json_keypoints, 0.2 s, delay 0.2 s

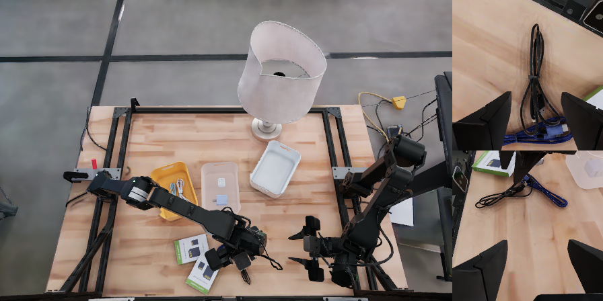R -218 -204 103, 5 77 -64, 100 -8 -2, 55. L -241 -32 65, -31 -18 -94, -46 89 -2, 45. Camera -313 4 1036, 43 0 -90, 0 -100 0
{"right": {"points": [-223.9, -296.2, 180.3, -255.6, -201.3, 104.3, -181.1, -207.3, 102.4]}, "left": {"points": [-203.9, -10.7, 177.6, -255.8, -2.9, 64.8, -225.9, -60.8, 65.9]}}

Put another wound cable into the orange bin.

{"right": {"points": [-224.0, -296.2, 180.4, -256.1, -201.3, 104.2, -180.8, -207.3, 102.4]}, "left": {"points": [-193.2, -15.6, 139.7, -260.7, -7.5, 35.3, -237.7, -69.8, 36.8]}}
